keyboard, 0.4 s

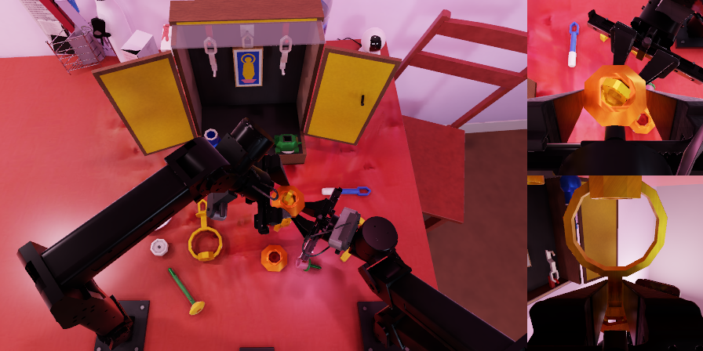R 66 655 236, -88 1 48, -48 0 -88, 14. L 59 622 239, 63 77 -1, 2 -2 -100, 66. Camera 861, 2 90 43, 100 -2 0

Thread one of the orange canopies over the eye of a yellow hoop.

R> x14 L> r1 z15
